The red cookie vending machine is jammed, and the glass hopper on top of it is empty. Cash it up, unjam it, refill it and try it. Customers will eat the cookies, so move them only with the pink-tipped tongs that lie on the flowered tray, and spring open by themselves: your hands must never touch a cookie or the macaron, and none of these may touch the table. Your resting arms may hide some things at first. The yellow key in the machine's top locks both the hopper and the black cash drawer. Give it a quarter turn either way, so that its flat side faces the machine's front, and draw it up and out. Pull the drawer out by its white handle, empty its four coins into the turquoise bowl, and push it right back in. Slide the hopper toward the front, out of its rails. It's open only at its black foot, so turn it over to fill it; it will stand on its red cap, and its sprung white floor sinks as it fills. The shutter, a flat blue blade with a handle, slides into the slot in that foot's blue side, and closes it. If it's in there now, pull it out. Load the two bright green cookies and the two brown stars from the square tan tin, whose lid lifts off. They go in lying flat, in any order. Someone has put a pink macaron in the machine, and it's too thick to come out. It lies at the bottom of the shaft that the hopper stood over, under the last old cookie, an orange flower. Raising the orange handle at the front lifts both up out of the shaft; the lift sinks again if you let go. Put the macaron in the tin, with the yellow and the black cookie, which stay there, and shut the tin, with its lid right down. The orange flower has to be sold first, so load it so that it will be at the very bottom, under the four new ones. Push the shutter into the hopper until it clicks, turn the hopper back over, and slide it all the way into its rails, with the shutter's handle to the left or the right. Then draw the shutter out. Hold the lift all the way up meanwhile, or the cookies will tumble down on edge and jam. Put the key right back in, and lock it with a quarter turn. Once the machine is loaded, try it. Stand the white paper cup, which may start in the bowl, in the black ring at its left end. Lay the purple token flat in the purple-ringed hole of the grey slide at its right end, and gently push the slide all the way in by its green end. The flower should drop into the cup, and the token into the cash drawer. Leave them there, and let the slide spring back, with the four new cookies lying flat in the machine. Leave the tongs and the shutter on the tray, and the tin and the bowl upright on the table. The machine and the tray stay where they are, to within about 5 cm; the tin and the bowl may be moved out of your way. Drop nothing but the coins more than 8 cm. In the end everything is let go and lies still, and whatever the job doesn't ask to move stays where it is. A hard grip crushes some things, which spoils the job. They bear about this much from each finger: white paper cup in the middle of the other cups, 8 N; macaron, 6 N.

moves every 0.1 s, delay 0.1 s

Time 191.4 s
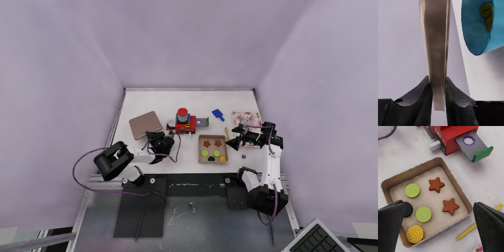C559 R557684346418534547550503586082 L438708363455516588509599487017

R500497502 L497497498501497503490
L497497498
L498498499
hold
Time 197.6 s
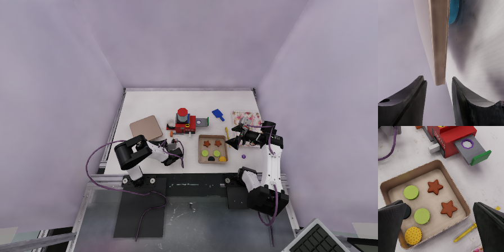C559 R556683347418533547550502587082 L442723352452527584513596477034

L503493502
L502495502
L502497501
hold
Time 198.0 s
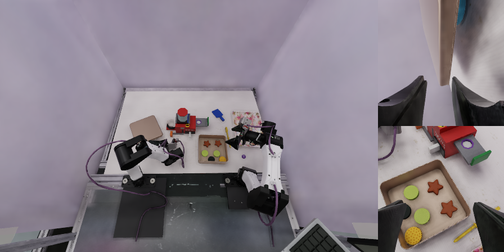C559 R556683347418533547550502587082 L443721353453524585513597479034

hold
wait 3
L504499502501500496500
L508497504503501491500
L517494507506502484507
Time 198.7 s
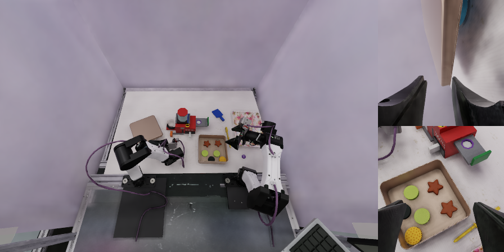C559 R556683347418533547550502587082 L443720353453524585513597480034

L525492511508503478507
L531492513508504475510
L534493514508505473506
L537493515508506472509
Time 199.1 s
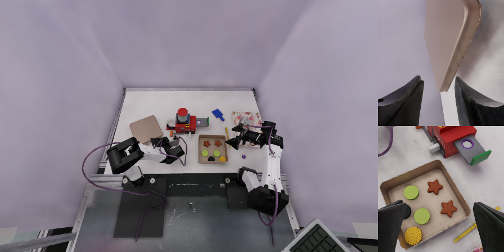C559 R556683347418533547550502587082 L449715356460524588533594490044

L538493515508506471506
L539493516508507470509
L540492517508507470506
L542491517509507469509
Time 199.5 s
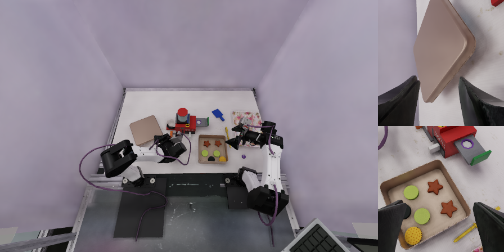C559 R556683347418533547550502587082 L457711359469524592555583497054

L542490517509508469505
L543488517509508469509
L544486517510508468506
L544484517511508467509
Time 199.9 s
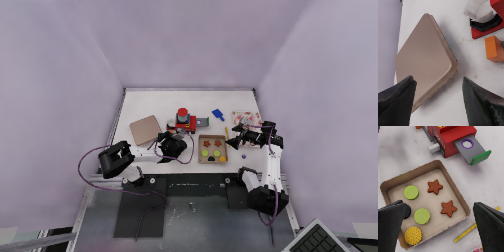C559 R556683347418533547550502587082 L465708362478522595574568501064

L545483517512508466505
L545482517512509465509
L545482517512509465506
L544484516512509466509
